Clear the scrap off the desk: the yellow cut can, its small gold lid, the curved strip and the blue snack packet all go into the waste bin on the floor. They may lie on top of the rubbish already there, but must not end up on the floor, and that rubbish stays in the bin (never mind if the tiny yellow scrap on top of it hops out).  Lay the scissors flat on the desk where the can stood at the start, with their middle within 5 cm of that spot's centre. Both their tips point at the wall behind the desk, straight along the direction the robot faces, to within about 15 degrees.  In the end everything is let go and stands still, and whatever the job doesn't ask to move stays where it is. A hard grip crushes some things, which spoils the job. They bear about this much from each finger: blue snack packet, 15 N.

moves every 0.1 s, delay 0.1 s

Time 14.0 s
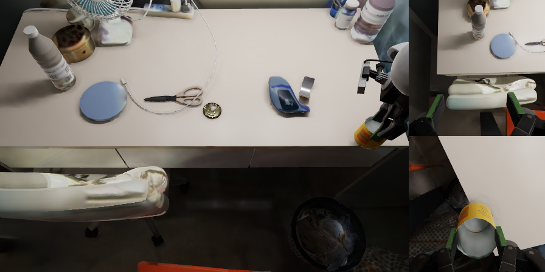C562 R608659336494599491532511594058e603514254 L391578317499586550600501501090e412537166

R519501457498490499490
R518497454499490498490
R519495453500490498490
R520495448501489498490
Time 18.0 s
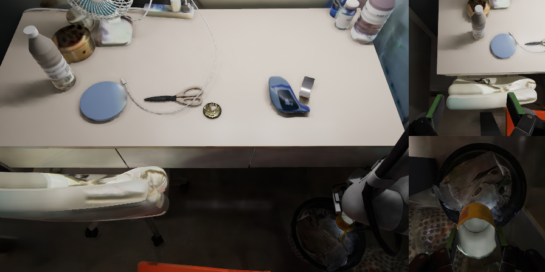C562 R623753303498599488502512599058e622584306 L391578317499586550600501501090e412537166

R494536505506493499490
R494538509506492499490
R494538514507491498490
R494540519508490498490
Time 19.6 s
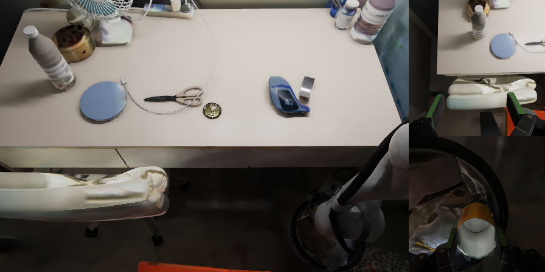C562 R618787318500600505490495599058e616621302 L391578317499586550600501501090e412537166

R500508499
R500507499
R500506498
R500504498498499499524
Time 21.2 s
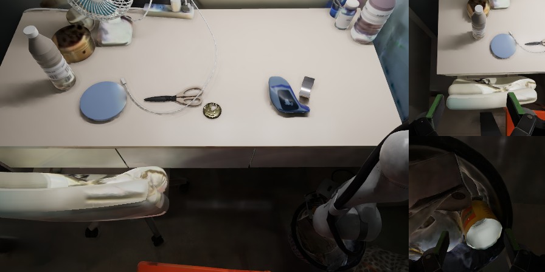C562 R618791318501600504488496599081e614624301 L391578317499586550600501501090e412537166

R499498499
R499498498
R499498498
R499498497
R499498498
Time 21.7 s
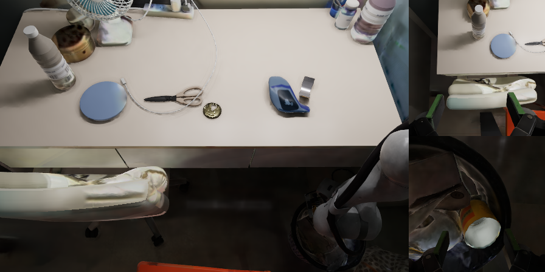C562 R618791318501600504488497599081e614624302 L391578317499586550600501501090e412537166

hold
hold
hold
hold
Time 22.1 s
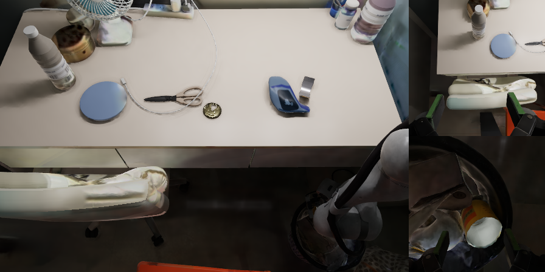C562 R618790317501600503488497599081e614623302 L391578317499586550600501501090e412537166

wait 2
R500482495
R500463490499501501500
R502446476497501501500
R504434463495500502500
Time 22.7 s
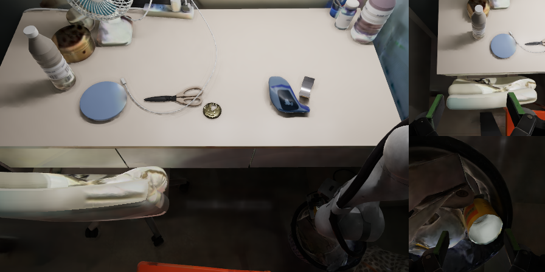C562 R618785315500600503489497599081e615617303 L391578317499586550600501501090e412537166

R509425460492505502488
R513419462489509501488
R514415471488513501489
R514412478487514501500
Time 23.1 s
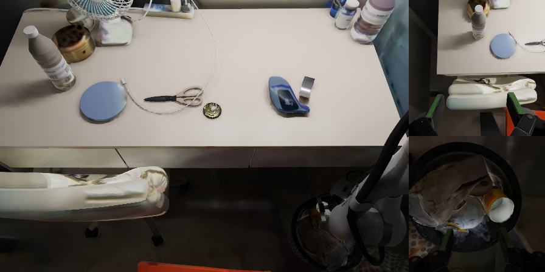C562 R620766305498600494496506600069e620598306 L391578317499586550600501501090e412537166

R510411486490510500500
R507410491494506500500
R503411495497503500500
R502413496
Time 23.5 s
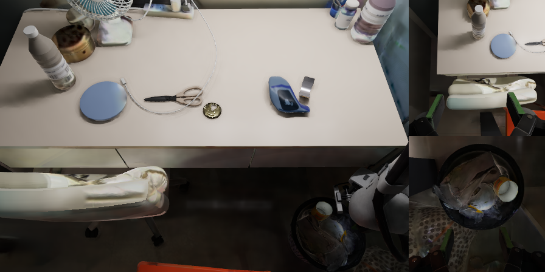C562 R623741302497599487504513599069e622572303 L391578317499586550600501501090e412537166

R502414497
R504414500
R504414502
R505413503
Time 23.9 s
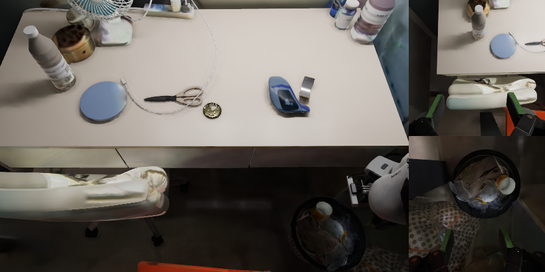C562 R623718300496599485504515599069e621547292 L391578317499586550600501501090e412537166

R504412505
R503412506
R502411508
R503411509503500499500
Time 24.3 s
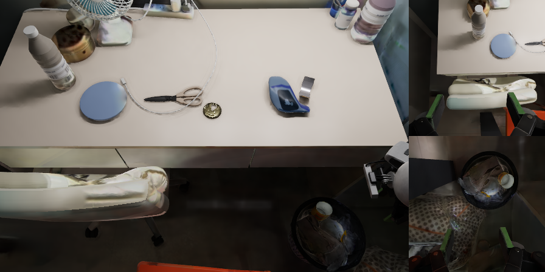C562 R623694299496599484505517598069e616526272 L391578317499586550600501501090e412537166

R499412512503500499500
R493413516504499499500
R480429523504502499500
R469445529505504499500
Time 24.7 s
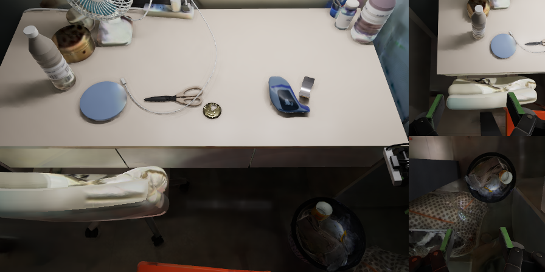C562 R622671299498599483507517598069e607513248 L391578317499586550600501501090e412537166

R461460533506507500500
R466475530505506501500
R462486533504507501500
R458492536504508502500
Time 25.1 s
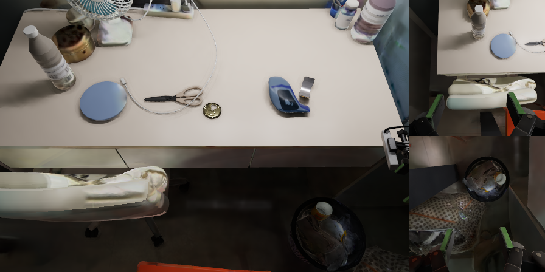C562 R614663302499599486512514598069e599510236 L391578317499586550600501501090e412537166

R451494541504509502500
R457494540504507502500
R454496544504507502500
R451498546504508503500
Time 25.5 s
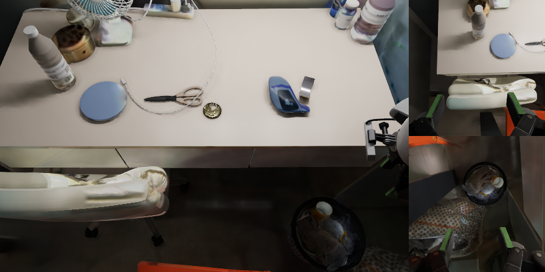C562 R605662306500599487519512597069e597510236 L391578317499586550600501501090e412537166

R445501549504510504500
R451502545504508505500
R449504545504508505500
R447504546504508505500
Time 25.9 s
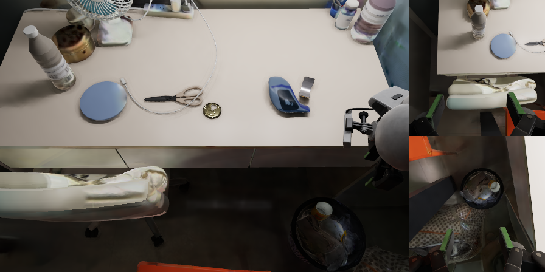C562 R596662311500599489527511596069e596511239 L391578317499586550600501501090e412537166

R441504549504509504500
R448503544503507504500
R446504545503507504500
R446504545503508503500
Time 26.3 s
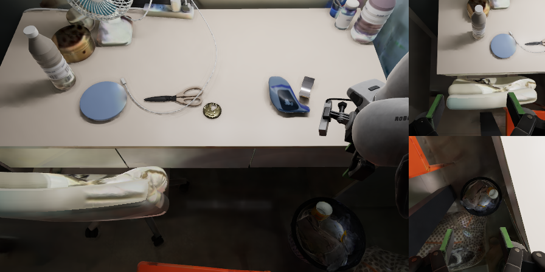C562 R585663317499600490534509593069e596512245 L391578317499586550600501501090e412537166

R442505548504509503500
R449504543503506504500
R446505543503506504500
R445505544503507504500
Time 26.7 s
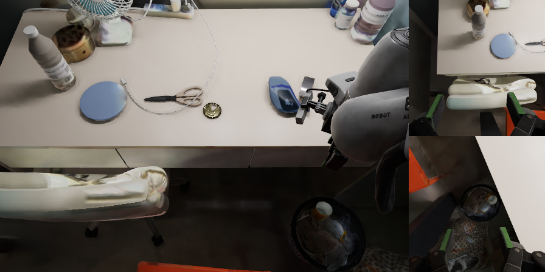C562 R575664322500600492541508591069e596513251 L391578317499586550600501501090e412537166

R440505546503509503500
R446504541503507504500
R444505541503507504500
R444506542503507503500
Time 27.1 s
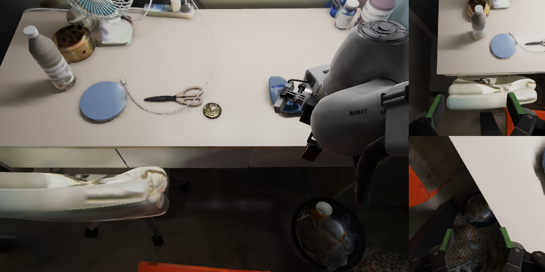C562 R564664328500600493548506588069e595515257 L391578317499586550600501501090e412537166

R441506544503509503500
R448506540502507503500
R447506540502507503500
R447507540501508503500
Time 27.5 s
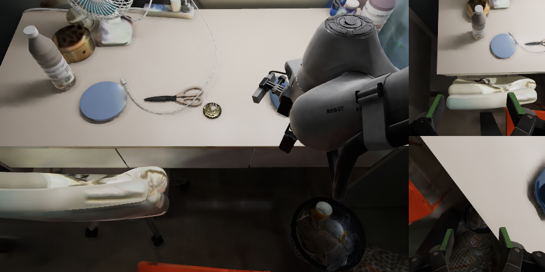C562 R553665334499600496554504584069e593518263 L391578317499586550600501501090e412537166

R443506542501509502500
R450506537501507502500
R449507537500507502500
R447508537500508502500
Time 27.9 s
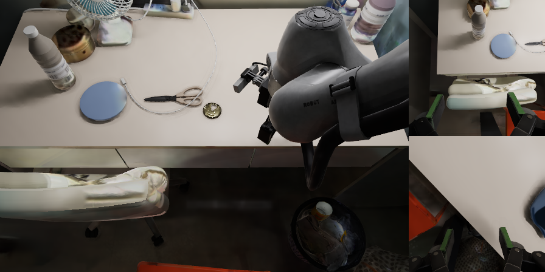C562 R542665340499600498560503580069e590522269 L391578317499586550600501501090e412537166

R444508540501509501500
R450507536501507501500
R448508536501507501500
R447508536500508501500
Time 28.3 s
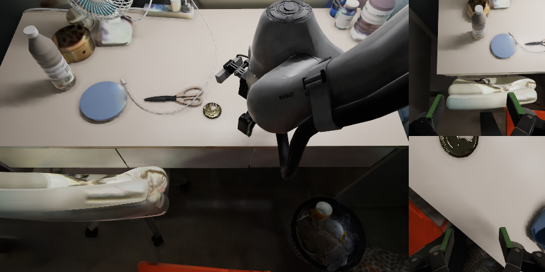C562 R532666346499600499566502576069e586526274 L391578317499586550600501501090e412537166

R445508538500509501500
R451508534500507501500
R453509532501506501500
R458509529501506500500
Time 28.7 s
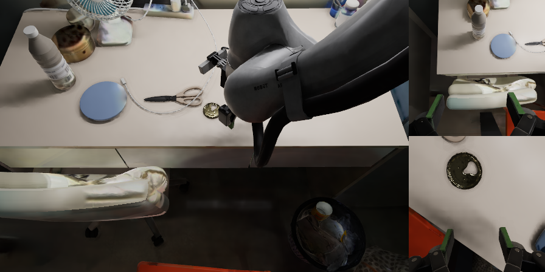C562 R522666351500600499571501571069e581530278 L391578317499586550600501501090e412537166

R461509527501505500500
R463507525500505500500
R466507524500504501500
R470507522500503501500
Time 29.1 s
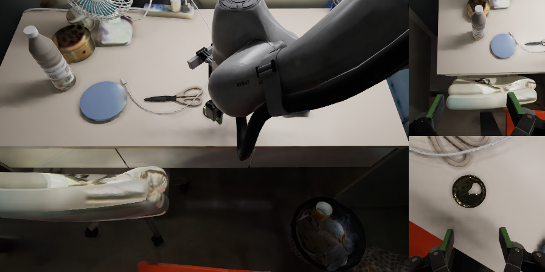C562 R516667355501600499574500567069e578534281 L391578317499586550600501501090e412537166

R472507520501503501500
R473507519501503501500
R473506518
R473506517
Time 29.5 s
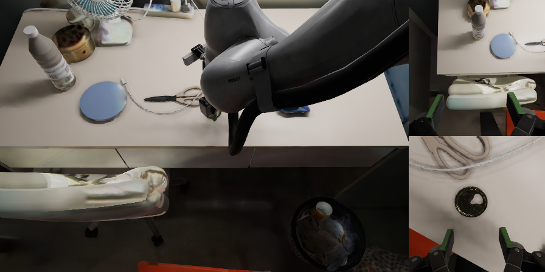C562 R513668357501600500575500566069e576536282 L391578317499586550600501501090e412537166

R475506516
R478506514
R480506513
R482506512
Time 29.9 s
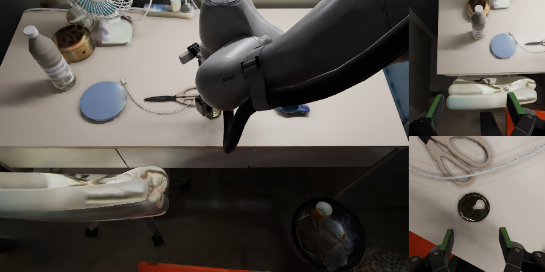C562 R511668358501600500575500566069e575537283 L391578317499586550600501501090e412537166

R482505512
R482505512
R483504512
R485501512
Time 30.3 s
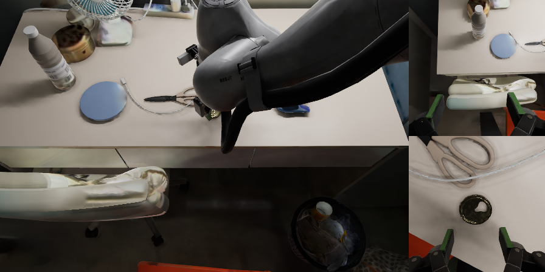C562 R509670358501600499576500566069e574539284 L391578317499586550600501501090e412537166

R490497512
R495494510
R499493506
R501495501
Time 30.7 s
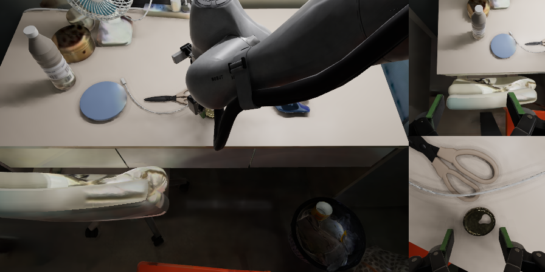C562 R506670361500600500576500565069e572541286 L391578317499586550600501501090e412537166

R502497498
R502498496
R502498496
R502498496
R502498496
R502498496
R502498496
R502498497
